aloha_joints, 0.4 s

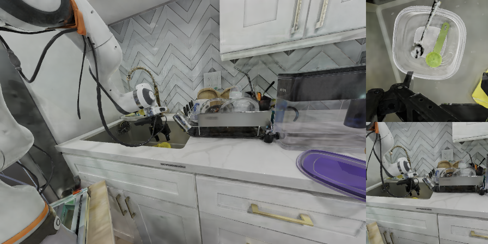R joints -10 16 38 -129 -35 136 31, 486 209 -58, 8 -21 -97, -36 90 -23, 88. Camera 239 -397 275, 53 78 -33, 80 -59 -12
[-0.179, 0.282, 0.662, -2.246, -0.605, 2.376, 0.542, 1.00]

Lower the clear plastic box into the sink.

done
